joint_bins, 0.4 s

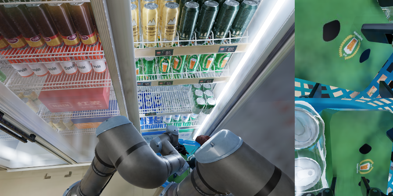R joints 40 -75 157 -166 -71 139, 318 -243 -164, 18 30 -94, 15 93 33, 41. L joints 37 -52 113 -127 -118 12, 277 -146 -182, -58 0 -81, -70 -50 51, 87. Camera 73 2 890, 60 0 -80, -1 -100 0

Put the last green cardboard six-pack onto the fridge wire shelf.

125 133 125 130 130 125 116 129 130 128 124 128 129 255
